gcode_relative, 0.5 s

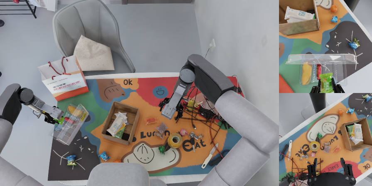R 372 -184 303, -28 20 -94, 56 83 0, 70. L 422 369 122, -13 -31 -94, -88 47 -4, 30. Camera 47 -30 1237, 42 -2 -91, -4 -100 1

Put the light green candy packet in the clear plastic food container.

T1 G91 G1 X0.0 Y0.0 Z0.0 A0.0 B0.0 C0.0 S70.4
T2 G91 G1 X-6.6 Y-3.1 Z-22.4 A-0.2 B-0.1 C0.1 S28.0
